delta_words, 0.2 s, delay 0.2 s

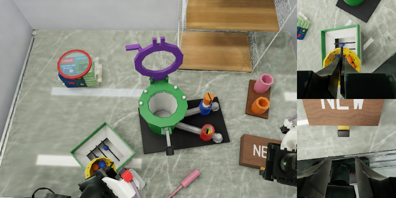R 345 762 110, 5 97 23, 98 0 -20, 44. L -124 656 107, 34 58 74, 59 48 -65, 5. Camera 869, -3 90 43, 100 3 0

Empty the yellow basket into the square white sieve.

R tipaway 0 open 1 L left 27 down 1 away 47 tipaway 4 cw 3 tipleft 13 close 5
